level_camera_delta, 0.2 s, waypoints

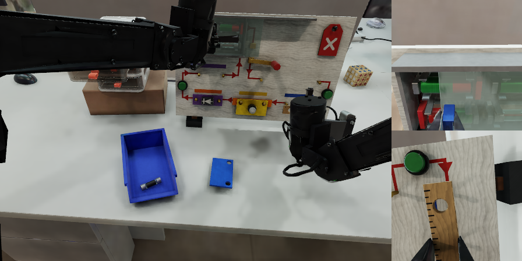R 274 378 491, 33 25 91, -1 97 -26, 21. L 11 216 570, 8 25 96, 100 -1 -8, 10. Camera 483, 1 67 74, 100 -1 0

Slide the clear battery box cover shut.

R500499500500500500489 L477503502500500501490
